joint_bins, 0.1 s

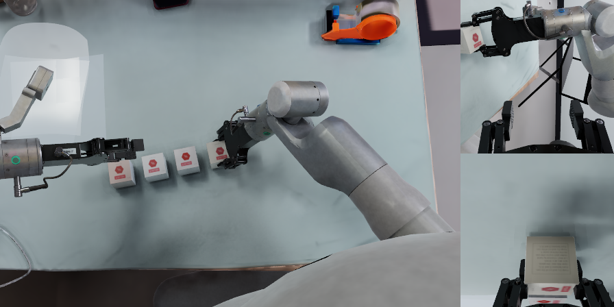R joints 21 4 -29 -66 137 -17 -72, 405 7 38, 0 49 -87, -100 -1 -1, 39. L joints -67 59 102 -76 -109 48 -48, 385 161 228, -1 -93 -38, -11 -37 92, 54. Camera 137 48 985, 27 -6 -96, -21 -98 0

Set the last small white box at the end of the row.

128 128 128 127 128 128 127 231 128 128 128 128 128 128 128 199
